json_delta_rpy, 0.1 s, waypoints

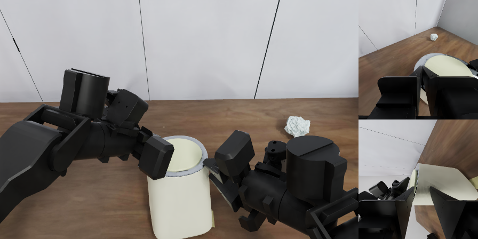R 254 -123 202, 75 55 -36, -22 -31 -92, 33. L 342 -29 208, 45 -68 -58, -78 -62 11, 0. Camera -14 -19 599, 71 -12 -69, -16 -99 0

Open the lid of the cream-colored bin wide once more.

{"right": {"position": {"x": 0.6, "y": 0.8, "z": -2.6}, "rotation": {"roll": -0.5, "pitch": 1.6, "yaw": 0.3}, "grip": 0.37}, "left": {"position": {"x": -1.2, "y": -1.1, "z": -7.6}, "rotation": {"roll": 0.4, "pitch": -0.2, "yaw": -0.1}, "grip": 0.00}}
